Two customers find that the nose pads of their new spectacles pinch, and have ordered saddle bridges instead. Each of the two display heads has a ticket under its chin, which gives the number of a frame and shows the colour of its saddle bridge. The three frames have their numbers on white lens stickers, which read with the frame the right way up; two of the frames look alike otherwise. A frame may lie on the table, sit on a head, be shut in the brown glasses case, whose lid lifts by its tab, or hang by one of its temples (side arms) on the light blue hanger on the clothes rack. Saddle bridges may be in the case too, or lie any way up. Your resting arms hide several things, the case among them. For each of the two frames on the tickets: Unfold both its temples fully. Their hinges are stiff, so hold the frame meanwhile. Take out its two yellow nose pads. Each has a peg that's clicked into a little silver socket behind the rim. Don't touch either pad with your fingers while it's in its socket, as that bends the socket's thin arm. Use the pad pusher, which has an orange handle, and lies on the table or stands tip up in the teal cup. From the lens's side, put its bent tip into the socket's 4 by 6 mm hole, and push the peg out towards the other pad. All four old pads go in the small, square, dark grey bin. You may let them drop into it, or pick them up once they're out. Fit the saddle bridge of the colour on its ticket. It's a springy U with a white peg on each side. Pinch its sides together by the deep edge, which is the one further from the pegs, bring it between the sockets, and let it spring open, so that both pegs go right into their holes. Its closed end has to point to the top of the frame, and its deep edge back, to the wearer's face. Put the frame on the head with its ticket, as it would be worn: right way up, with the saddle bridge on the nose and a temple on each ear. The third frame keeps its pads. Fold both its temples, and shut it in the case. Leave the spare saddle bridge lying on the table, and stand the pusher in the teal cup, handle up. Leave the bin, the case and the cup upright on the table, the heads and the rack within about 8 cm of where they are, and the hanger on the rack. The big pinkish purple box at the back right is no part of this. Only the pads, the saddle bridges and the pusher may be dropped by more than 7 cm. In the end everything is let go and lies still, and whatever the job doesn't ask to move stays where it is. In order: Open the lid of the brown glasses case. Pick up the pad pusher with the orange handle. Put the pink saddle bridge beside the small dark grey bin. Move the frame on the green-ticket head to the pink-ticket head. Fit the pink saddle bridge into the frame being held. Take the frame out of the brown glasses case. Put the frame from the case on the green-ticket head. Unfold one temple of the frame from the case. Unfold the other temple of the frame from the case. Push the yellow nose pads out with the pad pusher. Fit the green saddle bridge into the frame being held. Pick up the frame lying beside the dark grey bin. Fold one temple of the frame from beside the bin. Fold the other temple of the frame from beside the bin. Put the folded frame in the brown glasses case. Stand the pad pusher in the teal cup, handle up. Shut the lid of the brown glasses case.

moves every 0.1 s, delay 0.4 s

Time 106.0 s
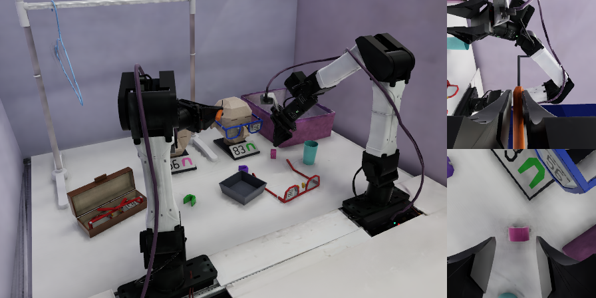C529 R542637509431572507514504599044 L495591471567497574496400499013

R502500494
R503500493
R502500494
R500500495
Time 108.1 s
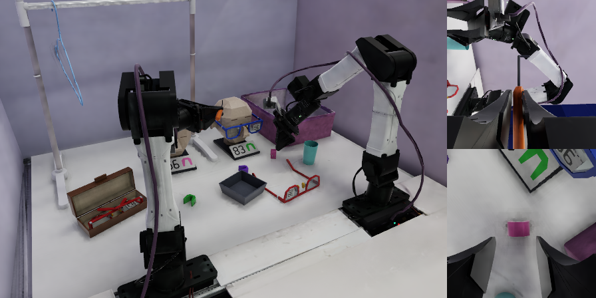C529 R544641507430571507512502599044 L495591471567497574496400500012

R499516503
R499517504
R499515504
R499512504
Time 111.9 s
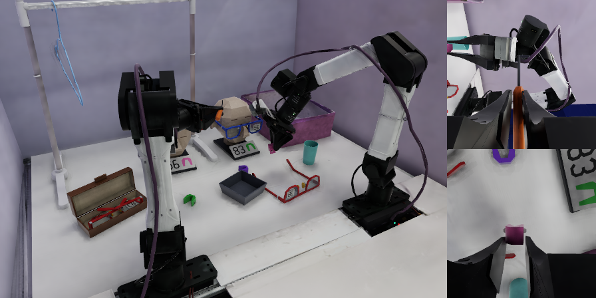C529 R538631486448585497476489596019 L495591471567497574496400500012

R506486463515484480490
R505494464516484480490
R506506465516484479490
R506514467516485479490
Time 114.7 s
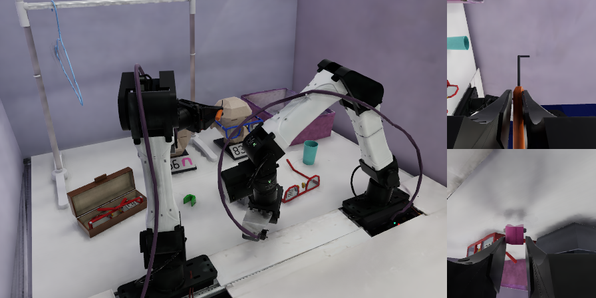C529 R530647430513595527405504531019 L495591471567497574496400500012

R506496505507499499490
R506496505507499499490
R506496505507499499490
R506496505506500499490
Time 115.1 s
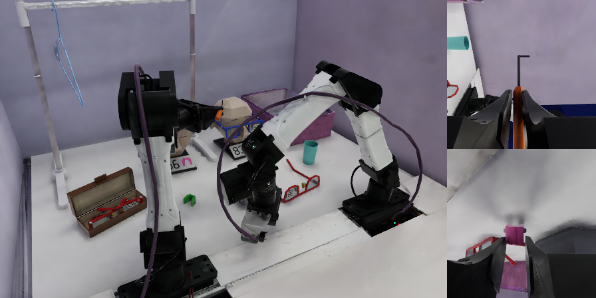C529 R529648430512595527405503532019 L495591471567497574496400499012

R506496505506500499532
R505497504504500498532
R504497504503500498530
R504498503
R503499502
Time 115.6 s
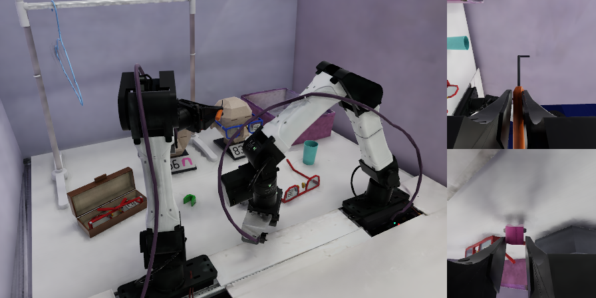C529 R530648430511595530405501531021 L495591471567497574496400499012

R502500500
hold
hold
hold
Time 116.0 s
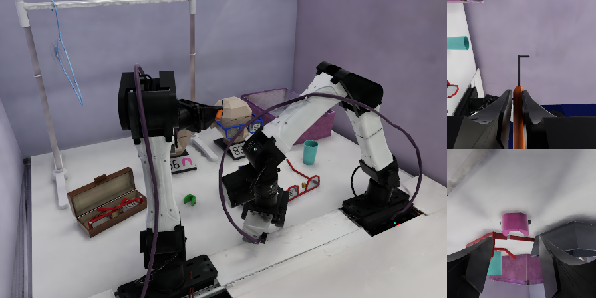C529 R531647431512594533405501531050 L495591471567497574496400499012

hold
hold
hold
hold
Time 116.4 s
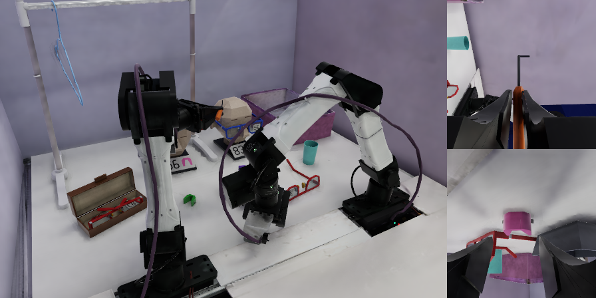C529 R531648432513593533405502531050 L495591471567497574496400499012

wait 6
R499487500
R499474501
R500462512496502504500
R502454524494504507500
R505455537491507510500
R506460546489507511500
R509472545489506509500
R508480542489504509500
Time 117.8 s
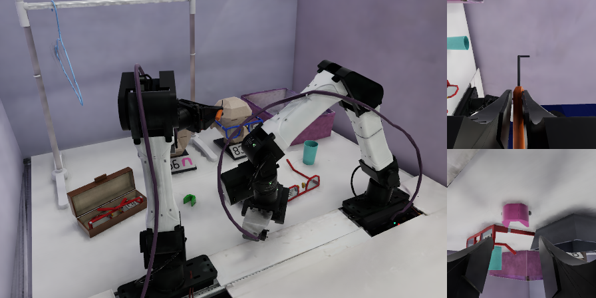C529 R530642432511594531405501532050 L495591471567497574496400499012

R504482539488503511500
R502482538488503513500
R499479538488503514468
R498479539488503515468
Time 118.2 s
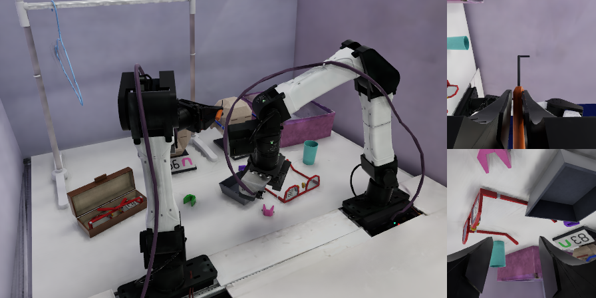C529 R532631447505598521410495544050 L495591471567497574496400499012

R497480537489503515476
R495479537489503516500
R493477538489502517500
R491475538489502518500
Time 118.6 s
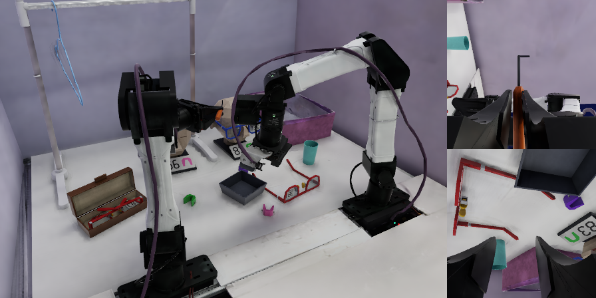C529 R534625459497599510415492552020 L495591471567497574496400499013

R491477540489503519500
R493480540489503519500
R494485535489502517500
R494490536489502517500
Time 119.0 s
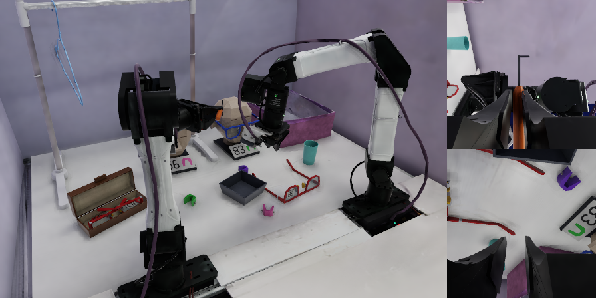C529 R535622472487599500421490561019 L495591471567497574496400499013

R494495537488502516500
R494498534488501515500
R494497537488502516500
R494496538488503517500
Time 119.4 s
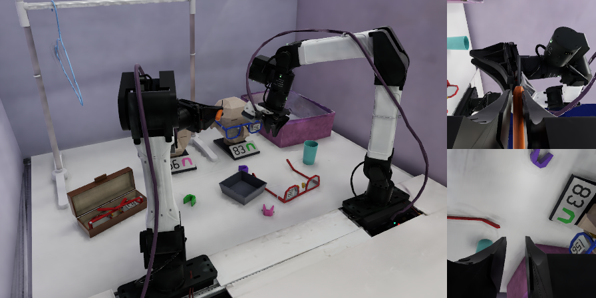C529 R535617485472596492429485569019 L495591471567497574496400499013

R493495535489503517500
R494495536489504518500
R494495535489503517500
R494494533490503517500
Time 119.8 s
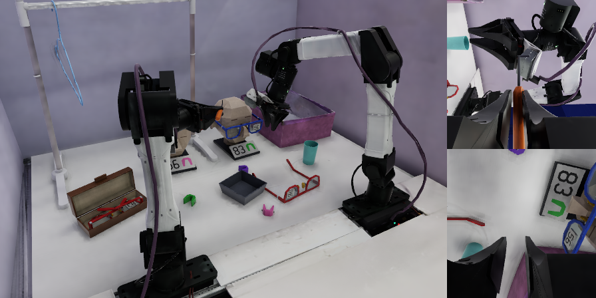C529 R535618497462591483436487575019 L495591471567497574496400499013

R494494522493501514500
R496494516493501512500
R495492514494501511500
R494491516495501511500
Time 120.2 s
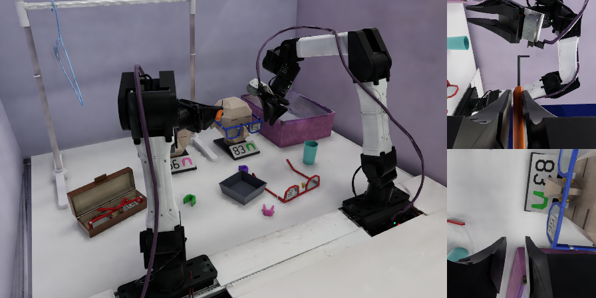C529 R535618510450584478443487581019 L495591471567497574496400499013

R496494515495501511500
R499495513495501509500
R498494511496501509500
R496494510497501508500
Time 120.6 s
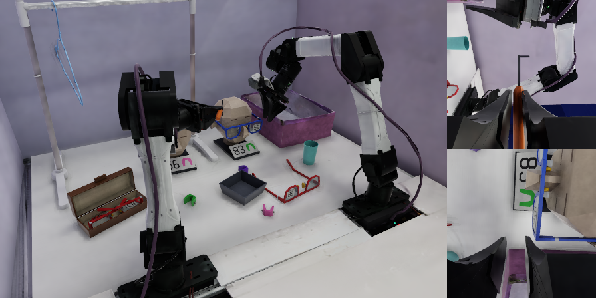C529 R534618516443579475447488584019 L495591471567497574496400499013

R497494509497501508500
R497494509497501508500
R498494508498500508500
R499495506498500507500
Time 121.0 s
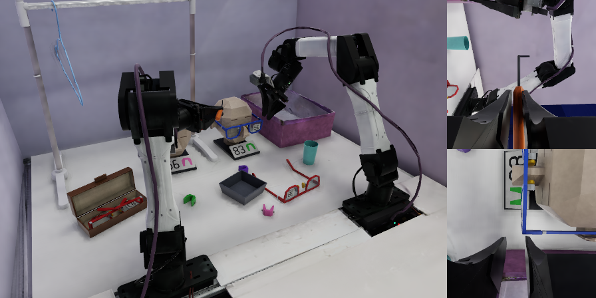C529 R534618520440575474450489586019 L495591471567497574496400499013

R498494503499499506500
R497494502500499506500
R497494502500499506500
R497494502500500505500
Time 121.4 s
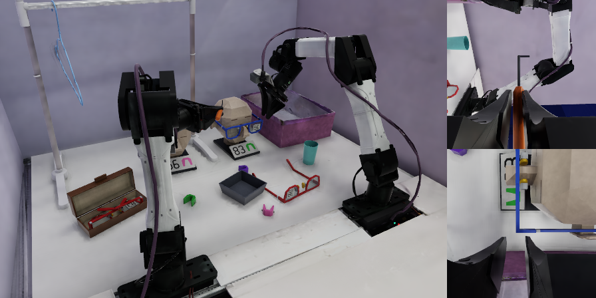C529 R534618522438573473451490587019 L495591471567497574496400499013

R498495502500500504500
R499496502500500503500
R499497502
R499498502
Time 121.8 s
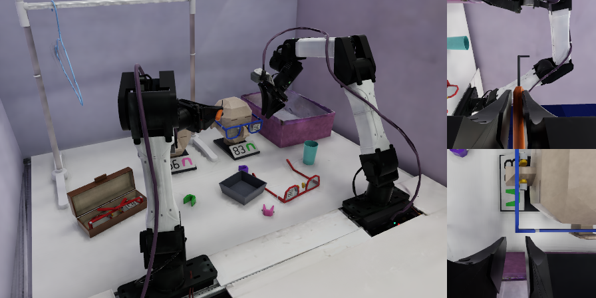C529 R534618521436572472451490586019 L495591471567497574496400499013

hold
hold
hold
hold
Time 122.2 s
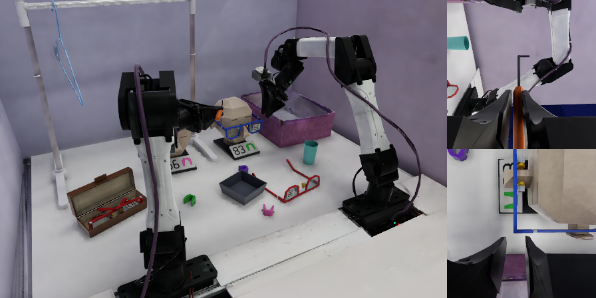C529 R533617522434570472451488586019 L495591471567497574496400499013

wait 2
R498503498
R496504496501501499500
R494506494
R493507492
R491505492
R489502493
R489502494
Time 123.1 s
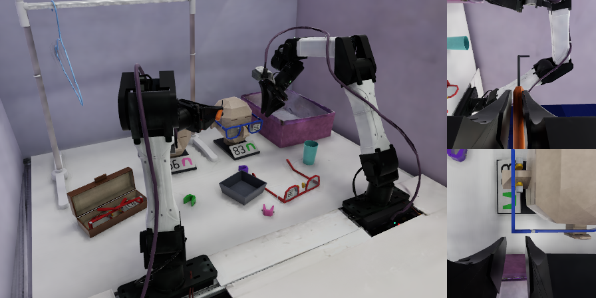C529 R533618522434570472451489587019 L495591471567497574496400499013

R490502494503501499500
R490503494503501499500
R490503494503501499500
R491501495503501499500
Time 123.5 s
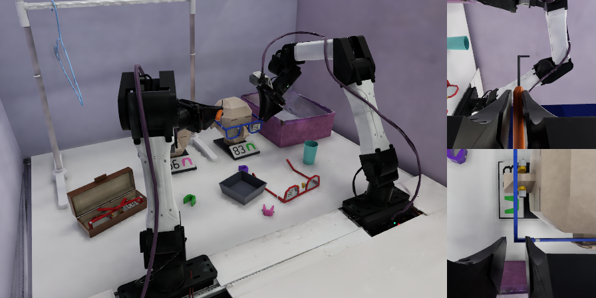C529 R531621521434569471451490587019 L495591471567497574496400499013

R492500496503501499500
R494500496503502499500
R494501496503502499500
R494502495502501498500
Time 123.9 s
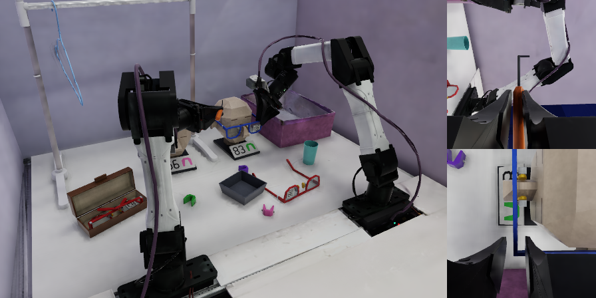C529 R528624519434569471451490586019 L495591471567497574496400499013

R494499496503501499500
R496497497503501499500
R498497498503501498500
R499496498503501498500
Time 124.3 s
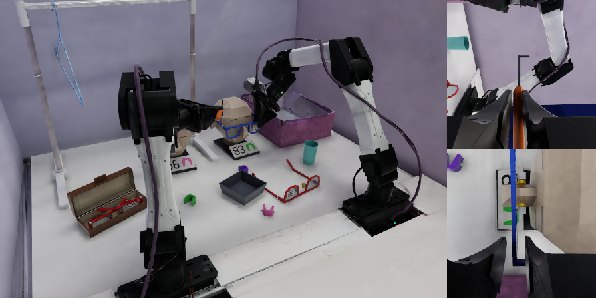C529 R527626519434569471451490587019 L495591471567497574496400499013

R499496497503501498500
R499496497503501498500
R500496498503501498500
R501494499
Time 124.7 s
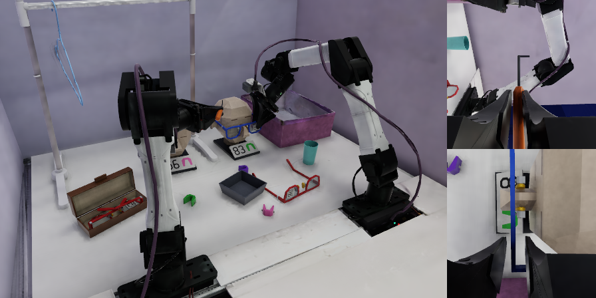C529 R526626518434569471451490587019 L495591471567497574496400499013

R501494501
R501497501
hold
R500502500
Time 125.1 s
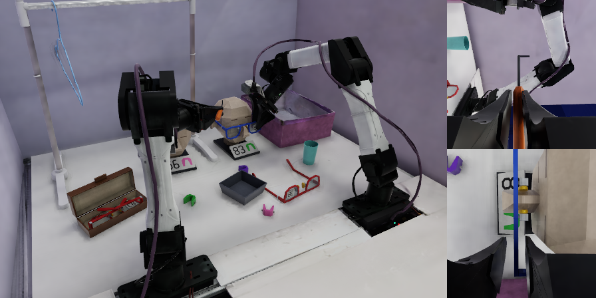C529 R525626518435571472451489587019 L495591471567497574496400499013

R500502499
R500502499
R500502499
R500502499
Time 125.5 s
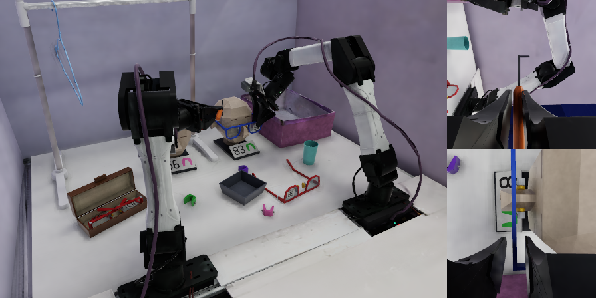C529 R526625518435571474452487587019 L495591471567497574496400499013

R500502499
R500502499
R500502499
R500502499
R500502499499500500481
R500502500499500500481
R500502499499500500489
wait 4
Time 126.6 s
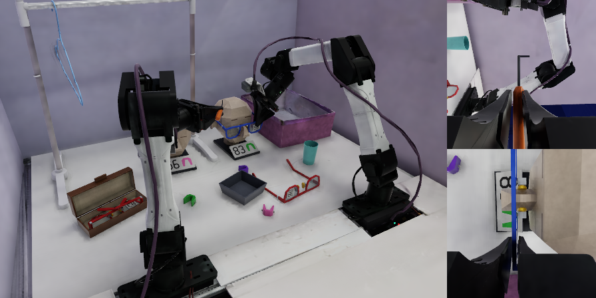C529 R526625518435571474452488587004 L495591471567497574496400499013

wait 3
R501498498504500503496
R502494495509500506496
R505491489513499508496
R507487485515499508496
R509485481514499507496
R509483482513500506496
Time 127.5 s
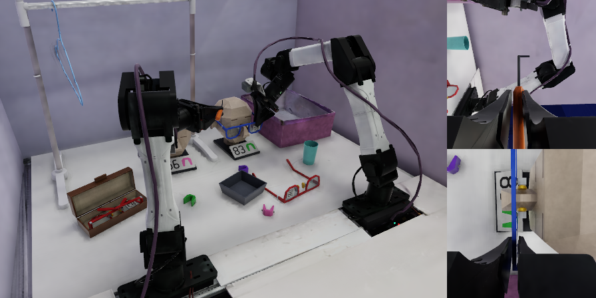C529 R526625518433570476452484587004 L495591471567497574496400499013

R503481492513500506496
R501481496511500505496
R500482499510500504496
R502485498508501503496
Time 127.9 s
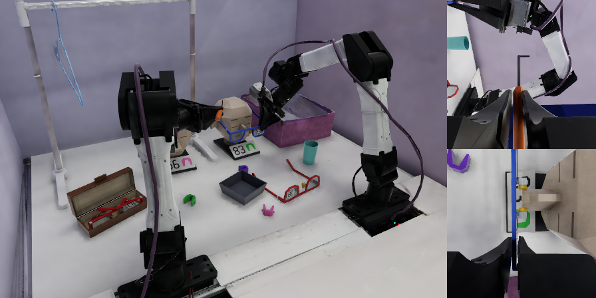C529 R530626510430569480453476585004 L495591471567497574496400499013

R502485497508501503496
R502484498508501503496
R501484499507501502496
R501485499507501502496
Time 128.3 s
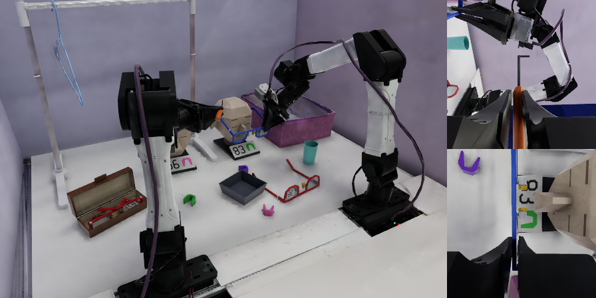C529 R532625506429568482453472584004 L495591471567497574496400499013

R501486499507501502496
R501488499506501502496
R500488503506501502496
R498487506506501502496
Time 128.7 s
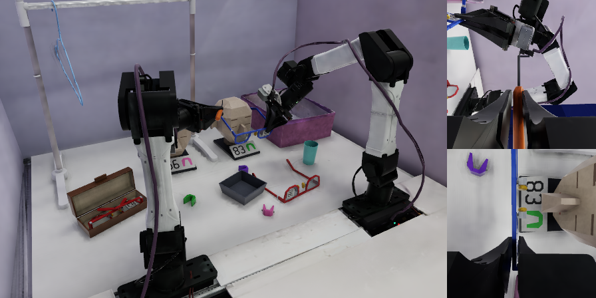C529 R533623504428567484453470583004 L495591471567497574496400499013

R498488507506501502496
R498488506506501502496
R498488506506501502496
R498489506506501501496
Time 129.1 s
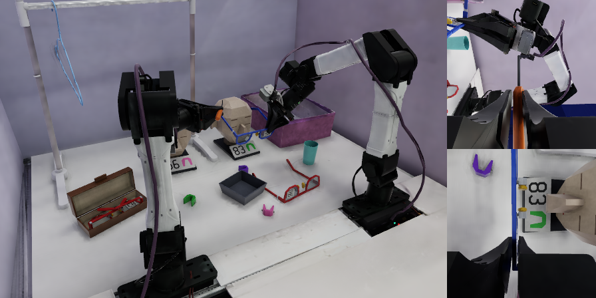C529 R534623502428567484453470583004 L495591471567497574496400499013

R498492504504501501496
R499497503
hold
hold
R507499487
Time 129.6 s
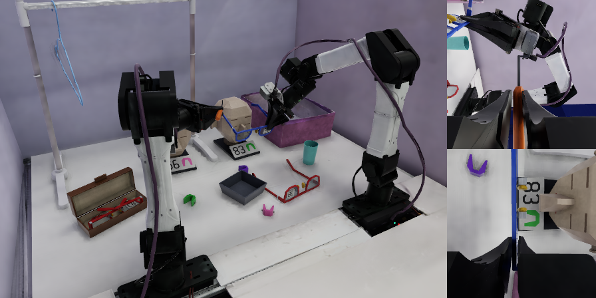C529 R534620503427567487454465582004 L495591471567497574496400499013

R514497474501500500496
R513497475
R515493471
R515494470501500501496
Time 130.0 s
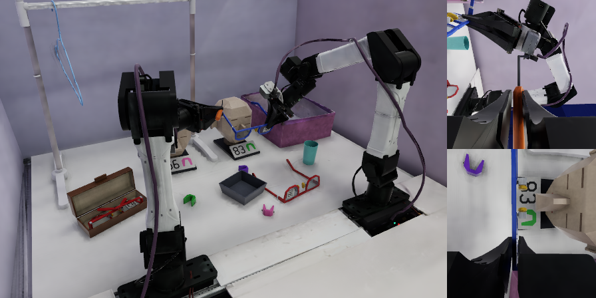C529 R533620503427567488455465582004 L495591471567497574496400499013

R514502474
R507494479492504499496
R498484487485508498496
R496480486477512496496
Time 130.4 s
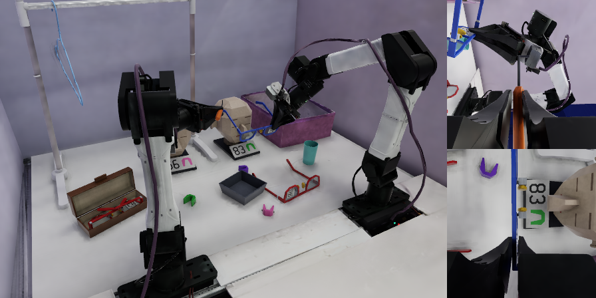C529 R538618495426566490455462581004 L495591471567497574496400499013

R494473485474514495496
R495474483471516495496
R496479480468516494496
R497480478467516493496
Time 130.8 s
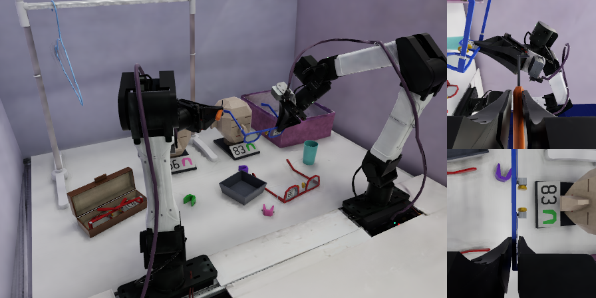C529 R539614489425566489459467585004 L495591471567497574496400499013

R496479478467516494496
R495476477467515495496
R495475476467515495496
R494474476467515496496
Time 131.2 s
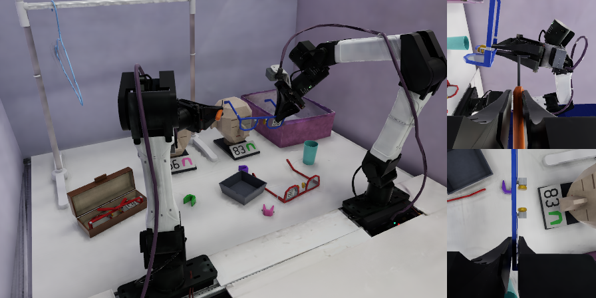C529 R537604487426566487473488595004 L495591471567497574496400499013

R494474476467515496496
R494474476466515496496
R493473477466515496496
R492472478467515496496
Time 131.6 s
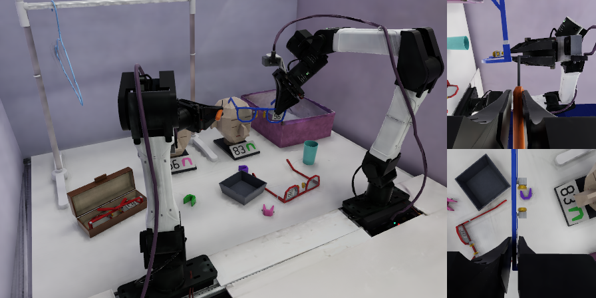C529 R536596483426565484488512599004 L495591471567497574496400499013

R492472478467515496496
R492471478467514496496
R492471478467514496496
R492471479467514496496
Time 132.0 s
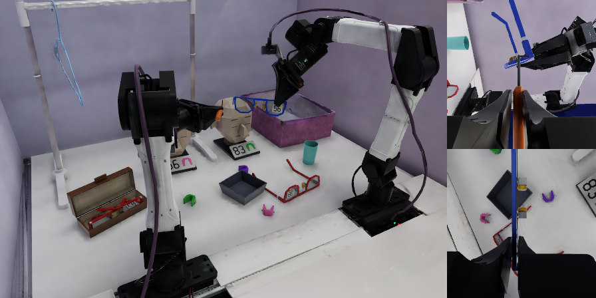C529 R534587478425562480505536593004 L495591471567497574496400499013

R492471479467515496496
R492474480467515495496
R492477482468514494496
R492488486469513491496
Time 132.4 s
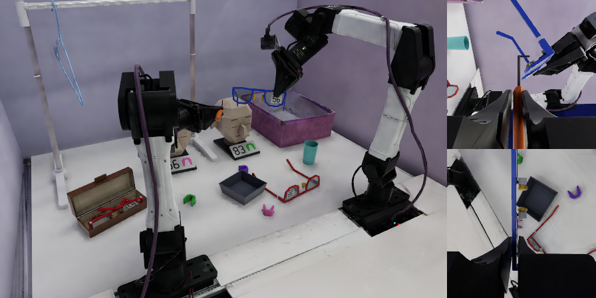C529 R532579473423559477520557580004 L495591471567497574496400499013

R492498490470512489496
R493509493470512486496
R493514495471511485496
R494517496472511484496
